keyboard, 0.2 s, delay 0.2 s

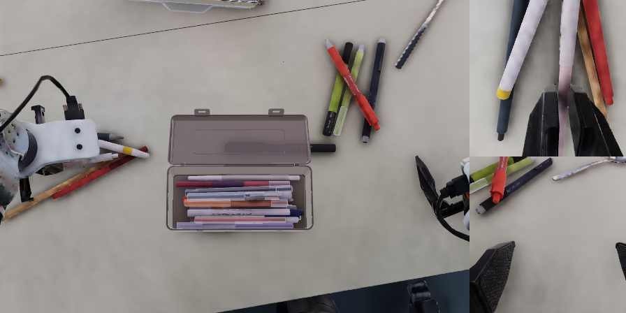R 282 809 177, -26 44 86, 92 -15 36, 82. L -233 826 165, 18 98 4, 17 1 -98, 9. Camera 844, 0 98 21, 100 0 0

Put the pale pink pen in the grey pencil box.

L> a1 r23 x9
